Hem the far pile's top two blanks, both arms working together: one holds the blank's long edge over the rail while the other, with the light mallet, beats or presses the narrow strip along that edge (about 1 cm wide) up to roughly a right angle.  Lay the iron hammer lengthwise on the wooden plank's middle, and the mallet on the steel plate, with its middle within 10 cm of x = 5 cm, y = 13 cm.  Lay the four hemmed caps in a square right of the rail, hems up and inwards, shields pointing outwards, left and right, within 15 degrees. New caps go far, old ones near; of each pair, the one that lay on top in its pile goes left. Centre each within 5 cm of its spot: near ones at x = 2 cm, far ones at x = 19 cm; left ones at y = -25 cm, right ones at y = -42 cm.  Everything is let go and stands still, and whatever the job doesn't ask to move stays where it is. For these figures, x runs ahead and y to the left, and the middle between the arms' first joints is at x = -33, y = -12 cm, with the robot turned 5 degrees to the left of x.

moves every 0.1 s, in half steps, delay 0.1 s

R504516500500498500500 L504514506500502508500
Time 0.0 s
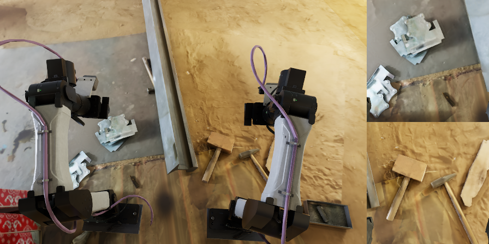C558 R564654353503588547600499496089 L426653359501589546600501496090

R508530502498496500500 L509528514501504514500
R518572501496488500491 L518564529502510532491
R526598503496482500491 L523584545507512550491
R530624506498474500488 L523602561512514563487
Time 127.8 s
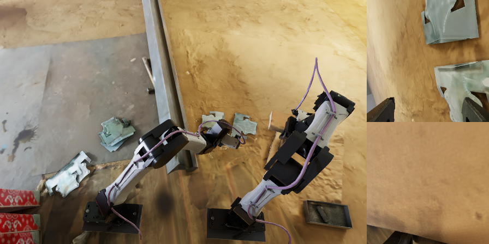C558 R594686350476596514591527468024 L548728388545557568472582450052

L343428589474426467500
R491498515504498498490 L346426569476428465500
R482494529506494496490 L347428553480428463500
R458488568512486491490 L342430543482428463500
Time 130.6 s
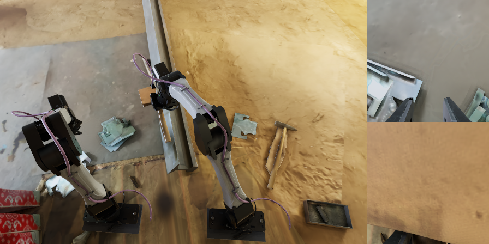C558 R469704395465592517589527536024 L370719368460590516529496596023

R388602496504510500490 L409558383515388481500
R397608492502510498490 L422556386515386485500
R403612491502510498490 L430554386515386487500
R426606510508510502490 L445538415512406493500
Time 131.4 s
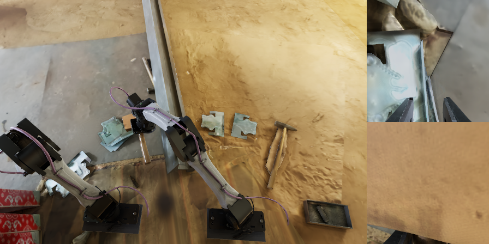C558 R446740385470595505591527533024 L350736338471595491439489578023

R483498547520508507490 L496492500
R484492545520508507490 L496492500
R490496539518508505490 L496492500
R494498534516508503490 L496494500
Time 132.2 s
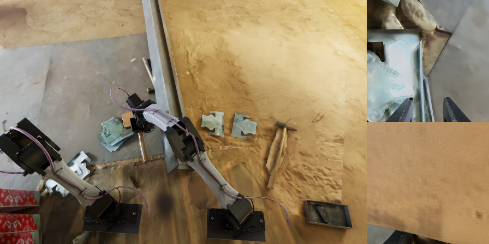C558 R444741389468594512591527532024 L350735338471595491436488576023

R498502506
hold
R500504498
R500504496
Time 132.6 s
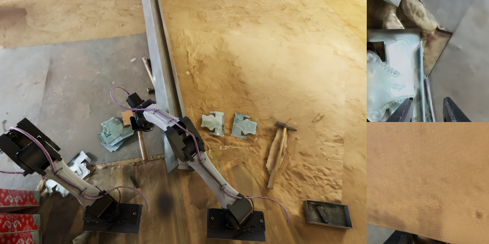C558 R443741391467593515591527532024 L350735338472595491436488576023

R502504496
R502504496
R502504496
R502504496
R502504496
R502504496
R506504508500502500490 L496506496
R509504518500504500490 L494514494498500500500
R519504547502510504490 L487532491496498496500
R526498573507514510490 L481548485496496494500
R527498589509516514490 L475560481494494494500
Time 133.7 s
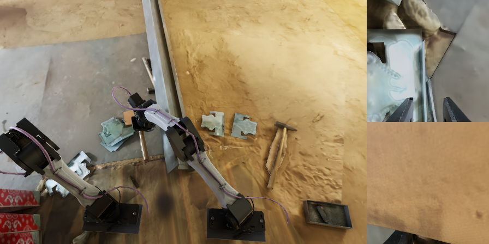C558 R445743394467593515592527530024 L349738338474596489435491576023

R523500591511516515490 L475564479494494492500
R504512564509510514490 L479556485496496494500
R490526531505502510490 L481548489496498494500
R481532511504498506490 L490536493
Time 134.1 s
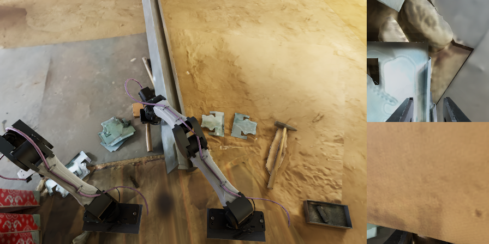C558 R451746406464591520593531521024 L346748335479597485432497573023

R480540507506496502490 L494532496498502496500
R484536507506498502490 L498530498496502496500
R488532505506498500490 L498530498496502496500
R490522503506496498490 L498522498
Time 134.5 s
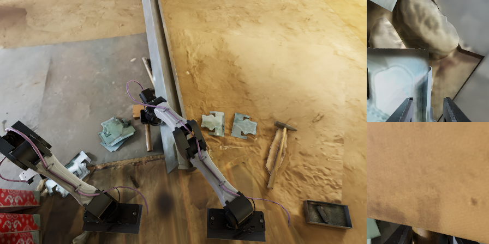C558 R450750407463591520592534520024 L345754334481597483432499573023

R490518501506496498490 L502516496
R492516500506496498531 L500508496
R492512500506496498531 L500504498
R492512498506496498526 L500504498
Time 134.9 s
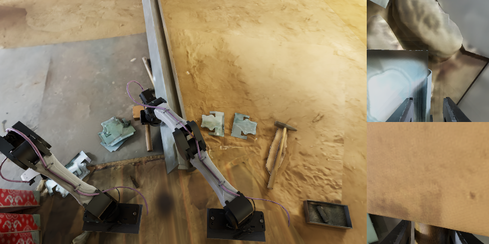C558 R450751408462590521592534521041 L345756334482597483432500573023

R497516490502496496500 L500504496
R501518486498496494500 L500504496
R499504490 L500502496
R500500492 L500502496
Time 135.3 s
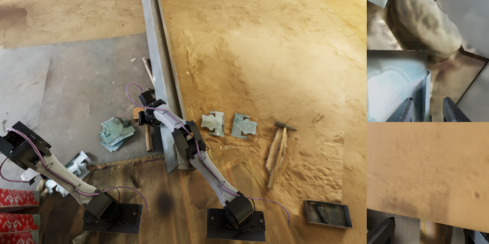C558 R449753408462590523592533523054 L345756334482597483432500573023

R505494490 L502502496
R515492487 L502502496
R525456483 L502502496498500498478
R500500500 L500500500500500500478
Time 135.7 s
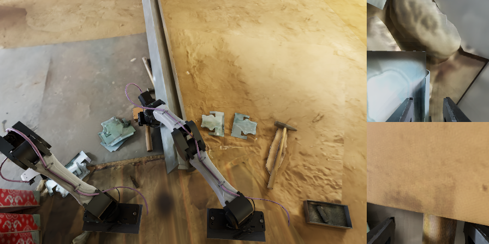C558 R449753407463590522592532524054 L345756334481597483432500574016

R500500500 L500500500500500500492
R489502515504500504500
R504514498
R504512496
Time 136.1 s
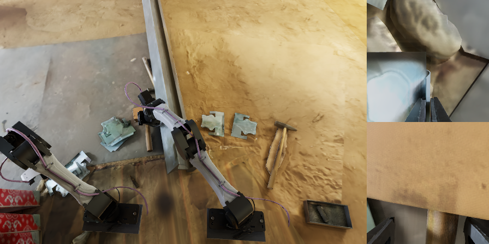C558 R449751407462590522591532524054 L345757334482597483432500574004

R504510498
R502506500
R502506500
R502506500
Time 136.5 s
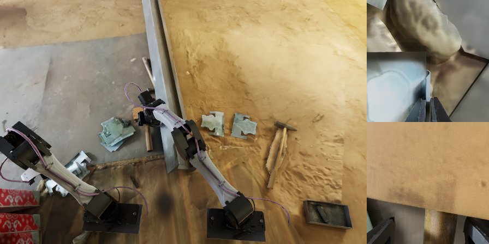C558 R449752407463590522592532524054 L345757334482597483432500574004

R502504498
hold
hold
hold
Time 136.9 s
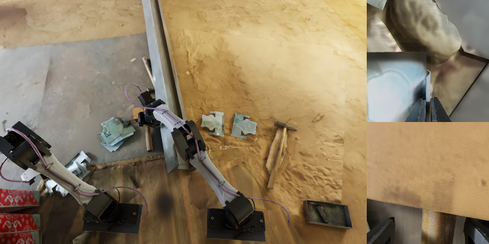C558 R449753406463591521592532524054 L345757334481597483432500574004

R500494500 L500490500502500502497
R500488498 L500480500
R500474492 L500452500506500508497
R499458488 L500426500509500514497
R499442484 L496400502511500517497
R495424484502498502500 L485386511515500521497
R495398482 L485406511513500519497
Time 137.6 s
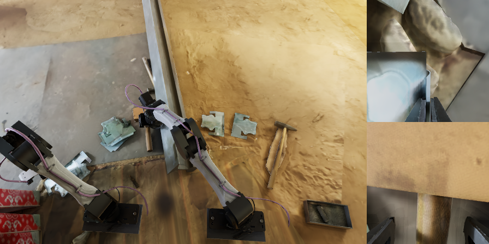C558 R451753404465592519592531523054 L346749334478596485433496574004

R497374480506498506500 L494432504509500514497
R492384492508498508500 L500462500504500506497
R494380496510498507500 L502478498
R505388486506498506500 L500480500
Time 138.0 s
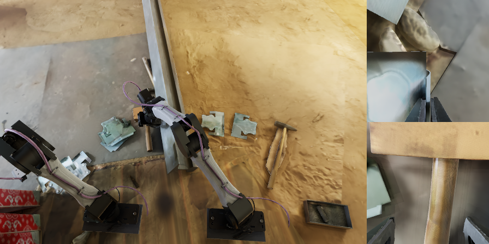C558 R451742400465592518592530524054 L344740335472595489433489573004

R511412479 L500480500
R526404493506502502500 L500480500
R538400508508504504500 L500480500
R551402513508506502500 L500482500
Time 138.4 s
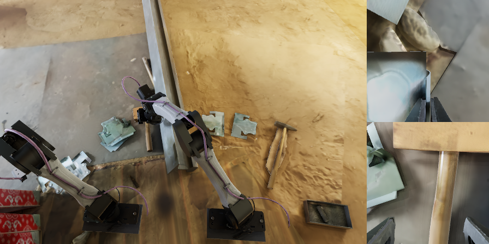C558 R453733397465592518592530525054 L344740335472595489433489573004

R562400527510508501500 L500486500
R572402536510510501500 L500494500
R580408534510512499500
R559426523508508498500
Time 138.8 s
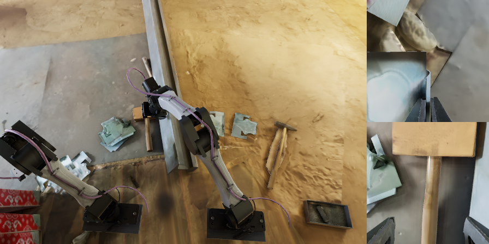C558 R461723401465591521593530522054 L344738335470595490433487573004

R559426517508508498500
R563424515508508498500
R573412518508508498500
R559418515508506500500
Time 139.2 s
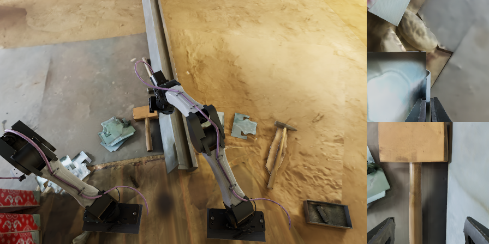C558 R469717404468592524594528518054 L344738334471595490433487573004

R567416516510508499500
R569418512510508499500
R577412510510510497500
R560424507508508498500
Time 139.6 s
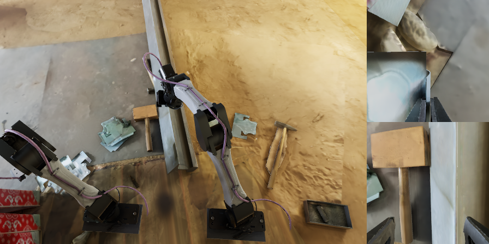C558 R479710407470592527595527515054 L344738334471595490433487573004

R566424506508508498500
R570426502508508498500
R578416502510508497500
R564422502510508497500
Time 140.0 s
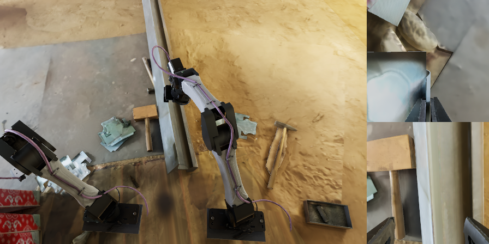C558 R488704408472592529596525511054 L344738334471595490433487573004

R568424498510508497500
R572428492508508496500
R582424489508510496500
R566432490508508498500
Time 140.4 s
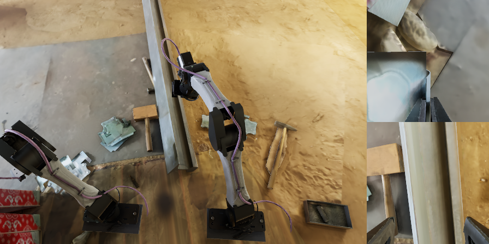C558 R497696410475591532597524508054 L344738334471595490433487573004

R571432488508508498500
R573434484508508496500
R583432479506510494500
R565440482506508496500
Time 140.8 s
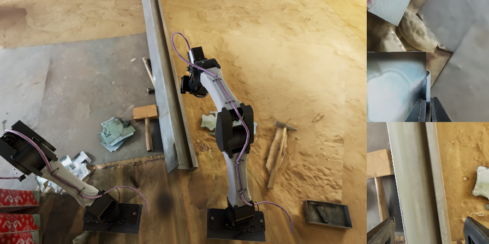C558 R507690409478591535597522504054 L344738334471595490433487573004

R569438478508510496500
R573438474508510496500
R584432467508510494500
R567438474508508496500
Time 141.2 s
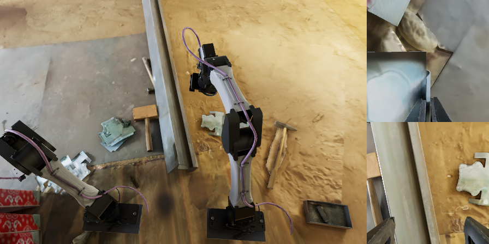C558 R517684408481591537598520499054 L344738334471595490433487573004

R569440472508510496500
R570446466506510494500
R580446460506510494500
R562450467506508496500
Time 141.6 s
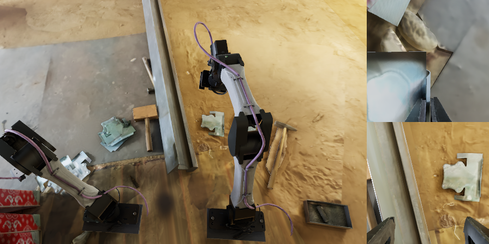C558 R527678405485591539598518495054 L344738334471595490433487573004

R568448462508510494500
R568450456506510494500
R577448448506510492500
R560452459506508494500
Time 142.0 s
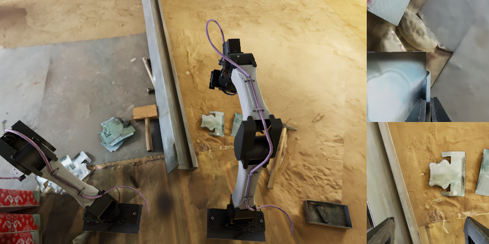C558 R537673401489591541598516490054 L344738335471595490433487573004

R564454454506510494500
R563460446506510494500
R573460436506512492500
R557460449506510494500
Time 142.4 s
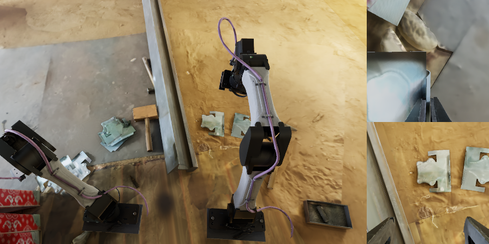C558 R546669396493590542598514485054 L344738335471595490433487573004

R557458449508510492500
R557464443506510492500
R566466430504512492500
R555468445506510494500
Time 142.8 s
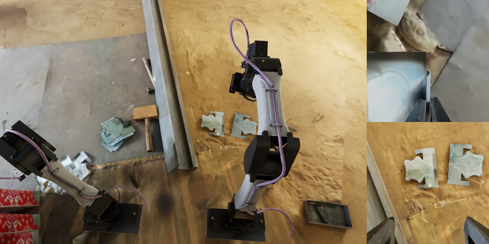C558 R555665389498590543597511480054 L344738335471595490433487573004

R553468441506512492500
R548476433504512492500
R556478421503514490500
R546476435504510492500
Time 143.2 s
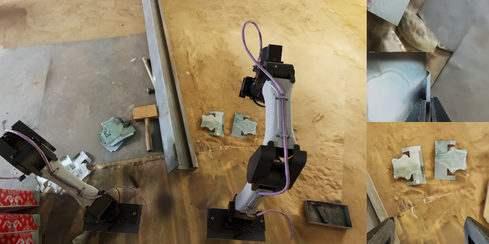C558 R563663382503590544596509474054 L344738335471595490433487573004

R544476433506510492500
R542482430504512492500
R547486417501514490500
R538482434504512492500
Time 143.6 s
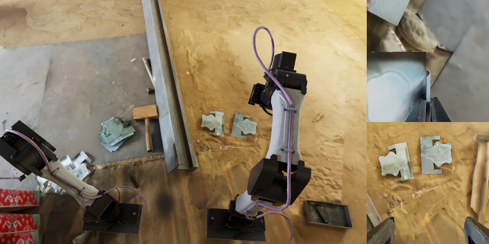C558 R571661372509589544595506468054 L344738335471595490433487573004

R531484438504510492500
R525492441502508492500
R523498439502508492500
R523494443502510492500
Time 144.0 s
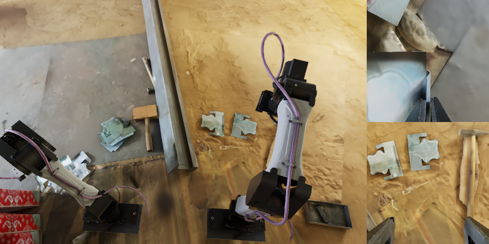C558 R576659364514589544593503464054 L344738335471595490433487573004

R519492451504508494500
R516492461502506494500
R514496465502506496500
R510498467502504496500
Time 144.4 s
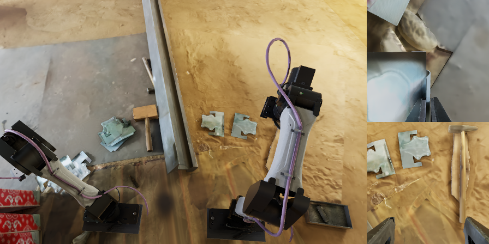C558 R579659359517589543592501460054 L344738335471595490433487573004

R508498467502504496500
R508496467502504496500
R508494467504504496500
R506496472504504496500
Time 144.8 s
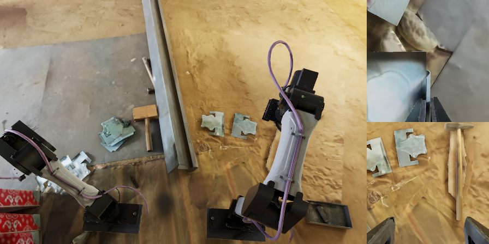C558 R580659356519589543591501459054 L344738335471595490433487573004

R503496478
R501494484
R501496488
R501496488
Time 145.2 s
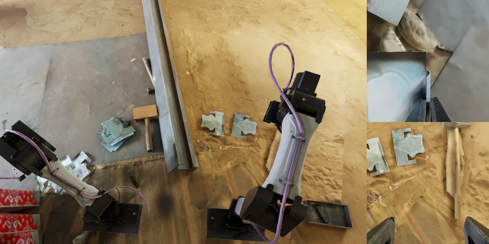C558 R581659354519588543591500459054 L344738335471595490433487573004

R501496488
R501494490
R502494494
hold
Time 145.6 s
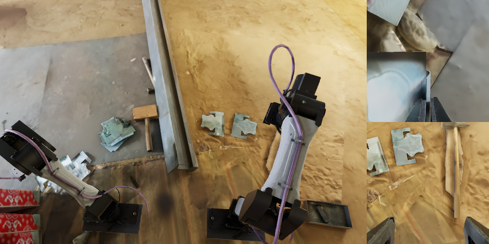C558 R581659353520588543591500458054 L344738335471595490433487573004

hold
R502500504
hold
hold
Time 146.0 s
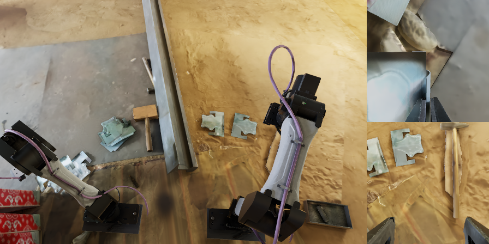C558 R581658352521588544591500458054 L344738335471595490433487573004

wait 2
L509492516500506500498
L516482529500512500498
L538458568500530502498
L556434603500546502498
L575412628502558504498
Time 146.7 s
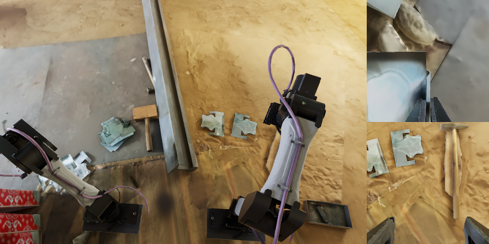C558 R581658353521587544591500458054 L347737339471595491438489578004

L582398634504562506498
L591398625504560506498
L601406617502558506498
L614416608500556504498
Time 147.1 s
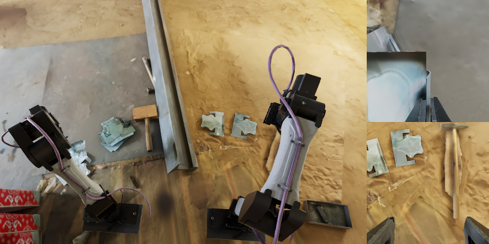C558 R581658353521588544591500458054 L361725360468595502467486593004

L624420601500556504498
L631424593502554504498
L635426587504552504498
L639430580504552504498
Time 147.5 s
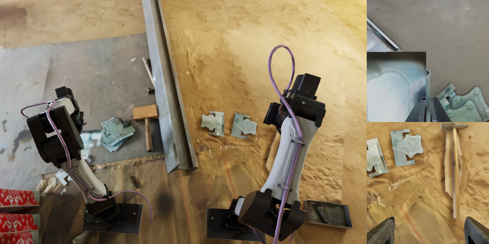C558 R581659353521588544591500458054 L382717377469594512497487599004

L643432578504550504498
L648438570504550504498
L654442562506548504498
L655450553506548504498
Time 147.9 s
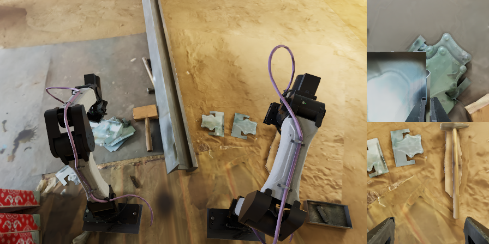C558 R581659353521588544591500458054 L406710390473594521525486596003

L657454549506546504498
L659460543506546504498
L660470537504544504498
L662488529500544506498
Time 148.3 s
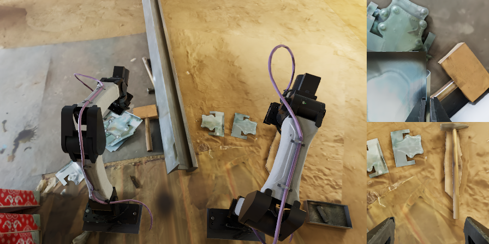C558 R581658353521587544591500458054 L433704398479593531550483585003

L662496523500544506498
L659498515502544506498
L659498509504544506498
L660500503504544506498
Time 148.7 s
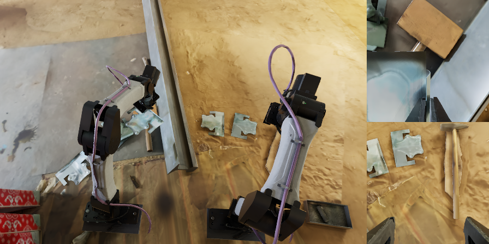C558 R581658353521587544591500458054 L461705401487593535570483570003

L662504499504544506498
L664508491506544506498
L661510485506544506498
L659514475506546506498
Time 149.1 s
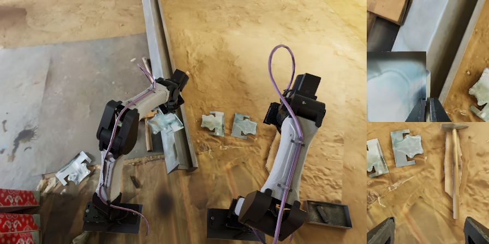C558 R581658353521587544591500458054 L488707400496592538585484550003

L659516469506546506498
L658518461508546504498
L658518457508546504498
L655522443508546502498
